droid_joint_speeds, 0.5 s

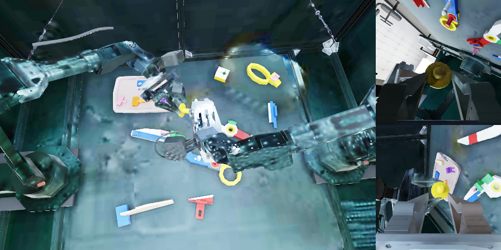R joints 9 10 6 -56 68 14, 88 -7 216, 72 33 -61, -61 -11 -78, 32. L joints 42 21 9 -72 78 83, 132 26 181, -70 -62 -35, 70 -49 -52, 38. Camera -168 27 795, 37 -3 -93, -9 -100 -1

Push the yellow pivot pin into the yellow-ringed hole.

[-0.04, 0.09, 0.05, -0.12, -0.11, 0.21, 0.42, 0.00, 0.00, 0.00, 0.00, 0.00, 0.00, 0.51]
